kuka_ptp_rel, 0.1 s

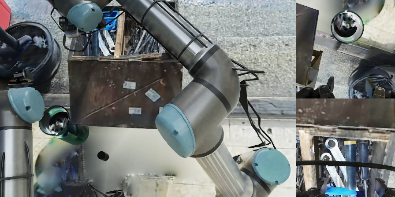R joints 118 -56 44 -85 -97 43, 622 131 345, 16 -5 -99, 27 96 0, 88. L joints 81 -107 100 -103 -88 -5, 463 376 408, 34 -2 -94, 7 100 0, 61. Camera 4 -7 1064, 38 1 -93, -28 -95 -13

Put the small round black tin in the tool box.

R: PTP_REL {A1 -0.52, A2 -0.93, A3 0.75, A4 0.00, A5 0.21, A6 -0.86}
L: GRIP(62.2)
